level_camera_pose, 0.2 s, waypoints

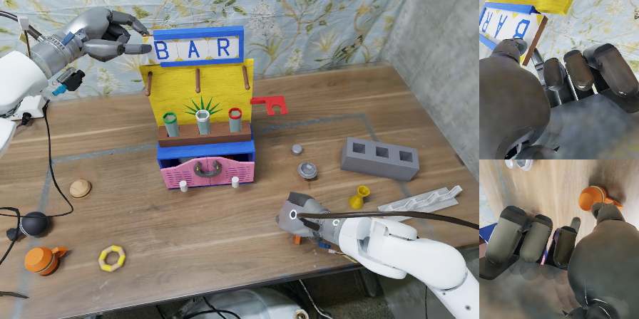R 145 720 312, 29 86 41, 75 6 -65, 23, tips -52 -143 234, -50 -175 234, -22 -139 139, -2 -145 133, 13 -153 127. L -183 379 557, 85 51 12, -14 0 99, 6, tips -47 162 213, -48 178 214, -21 150 135, -3 156 125, 14 163 110. Camera 793, 0 82 58, 100 0 0
R536680328529586541575506435023t500500500i500500500m500500500r500500500l500500500 L454595389585551512486500599006t500500500i500500500m500500500r500500500l500500500

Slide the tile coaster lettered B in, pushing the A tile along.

R536680328529586541576506435026 L456595389585551512487500599000
